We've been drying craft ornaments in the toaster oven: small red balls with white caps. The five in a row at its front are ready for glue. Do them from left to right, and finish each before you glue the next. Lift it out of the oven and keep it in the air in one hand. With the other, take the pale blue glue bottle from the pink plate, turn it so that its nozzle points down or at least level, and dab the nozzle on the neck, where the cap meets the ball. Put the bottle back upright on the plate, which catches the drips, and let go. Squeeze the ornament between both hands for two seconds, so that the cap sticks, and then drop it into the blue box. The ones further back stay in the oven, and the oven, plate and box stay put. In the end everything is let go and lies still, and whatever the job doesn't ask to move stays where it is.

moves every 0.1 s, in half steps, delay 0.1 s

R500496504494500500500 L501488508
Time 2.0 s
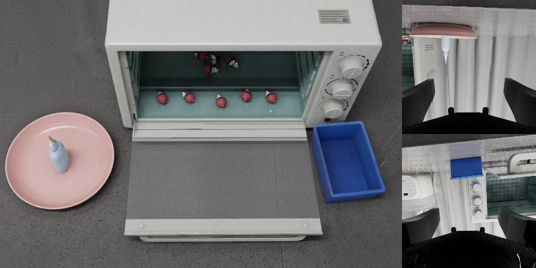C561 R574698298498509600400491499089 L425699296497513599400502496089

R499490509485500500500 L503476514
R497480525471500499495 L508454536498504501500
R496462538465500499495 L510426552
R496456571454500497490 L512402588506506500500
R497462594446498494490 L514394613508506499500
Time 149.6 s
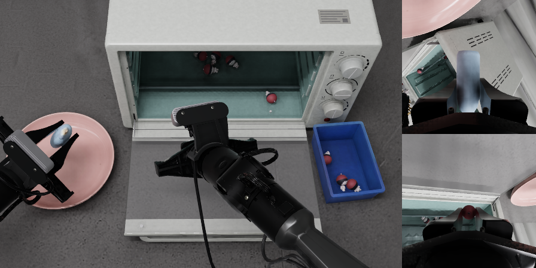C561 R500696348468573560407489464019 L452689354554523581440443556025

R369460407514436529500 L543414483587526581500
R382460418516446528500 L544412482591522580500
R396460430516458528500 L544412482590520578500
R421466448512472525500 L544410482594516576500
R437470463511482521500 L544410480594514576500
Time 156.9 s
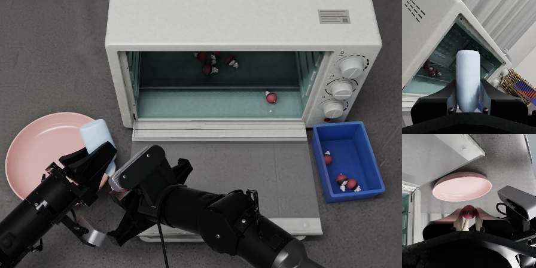C561 R474690326432560542439486422019 L471677341566491574553436445025

R487486505496506512500 L509514494
R486486503497506514500 L509514494
R486486503497506514500 L509512494
R487486505497506514500 L507510495
R487484505497506514500 L505508496
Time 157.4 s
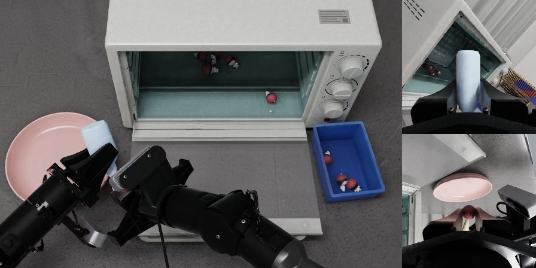C561 R474690326432560542439486422019 L471678340567491574553436444025

R485484506497506514500 L505506496
R485482506497506514500 L503506497
R485482506497506514500 L503506497
R487482505497506514500 L503506497
R485482506497506514500 L503506497
R485482506497506514500 L503506497
R485482506497506514500 L503506497
R485482506497506514500 L503504497
R485482506497506514500 L504504498
R487482505499506513500 L504504498
R488482507499506513500 L504504498
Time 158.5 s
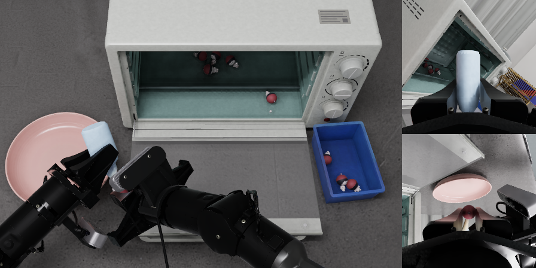C561 R474690326432560542439485422019 L471678340567491574553436444025

R488482507499506513500 L502504499
R488482507499506513500 L504504498
R488484507499506513500 L502504499
R488484507500506511500 L500488506
R488484507500506511500 L500474515
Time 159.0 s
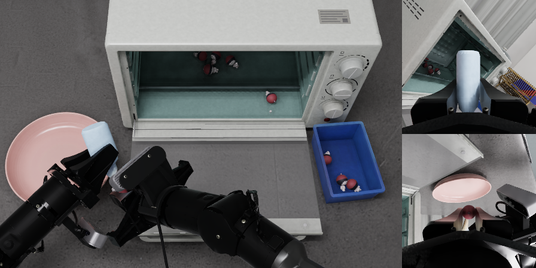C561 R474690326432560542439484422019 L471678340567491574553436444025

R488482507500506511500 L497456525
R488484507500504511500 L494440533
R489484505500504511500 L486450529487498490500
R489484505500504511500 L476466527476498479500
R489486505498504512500 L466488523456496462500
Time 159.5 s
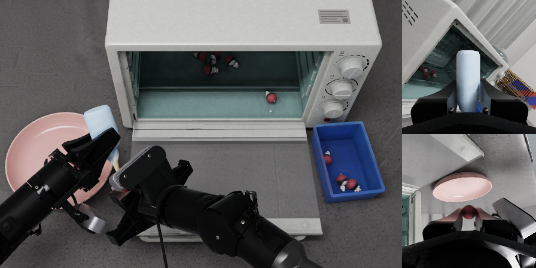C561 R474690326432559543438485423019 L472672345569493572548430448025

R489486505497504510500 L460502523441494451500
R489486505499504509500 L454514525427492437500
R489486505499504509500 L448518526419490429500
R496476502500498506500 L446520526417486424500
R501466497502492506500 L444524527416484422500
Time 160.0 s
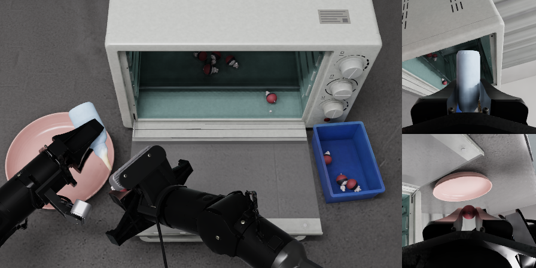C561 R474690326432559543439485423019 L465676348565503576512401493025

R511446491505480502500 L442530528416480420500
R521430487508472499500 L442532528416478420500
R530414479512460497500 L441534530416474420500
R534408473514452498500 L441534530417470419500
R531414470516452502500 L440534529420466420500
